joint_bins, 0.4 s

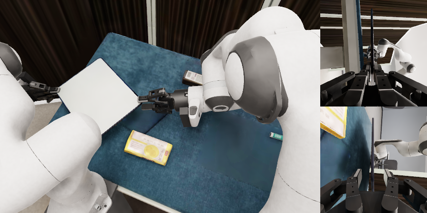R joints 26 33 2 -130 96 106 62, 334 180 89, -30 93 -22, -6 21 98, 43. L joints 63 79 9 -74 -52 52 29, 305 545 9, 29 -93 23, -7 22 97, 6. Camera -74 -31 874, 46 17 -87, 35 -94 0

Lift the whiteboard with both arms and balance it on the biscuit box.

129 129 129 129 129 129 129 9 128 128 128 128 128 128 128 0
